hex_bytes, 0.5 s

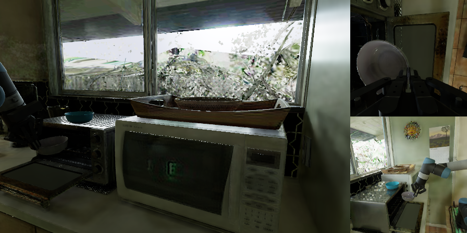R -495 219 685, 15 92 36, -35 39 -85, 3. Camera 428, 0 16 99, 100 -1 0

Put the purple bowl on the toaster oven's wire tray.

8006168D8800800800FFF
